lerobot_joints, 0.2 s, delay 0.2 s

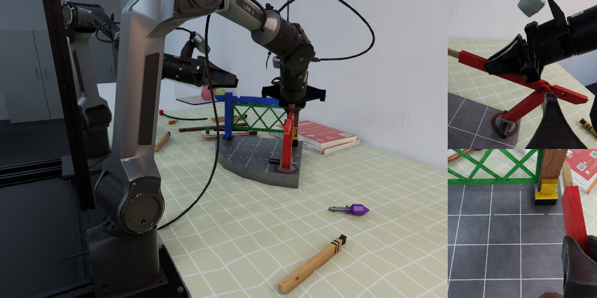R joints 14 102 -79 46 37 -66, 446 -89 172, 48 52 -71, 73 -68 0, 10. L joints -60 86 -51 -45 -26 18, 289 -53 250, 75 -63 -17, -57 -76 32, 29. Camera -46 -676 337, 42 84 -34, 89 -45 0
{"right_j1.pos": 13.7, "right_j2.pos": 102.0, "right_j3.pos": -78.7, "right_j4.pos": 45.8, "right_j5.pos": 36.8, "right_j6.pos": -65.8, "right_grip.pos": 10, "left_j1.pos": -59.6, "left_j2.pos": 85.8, "left_j3.pos": -51.1, "left_j4.pos": -45.0, "left_j5.pos": -26.4, "left_j6.pos": 17.8, "left_grip.pos": 29}

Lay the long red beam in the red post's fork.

{"right_j1.pos": 14.9, "right_j2.pos": 103.7, "right_j3.pos": -81.2, "right_j4.pos": 44.2, "right_j5.pos": 36.7, "right_j6.pos": -63.4, "right_grip.pos": 0, "left_j1.pos": -59.6, "left_j2.pos": 85.8, "left_j3.pos": -51.1, "left_j4.pos": -45.0, "left_j5.pos": -26.4, "left_j6.pos": 17.8, "left_grip.pos": 30}
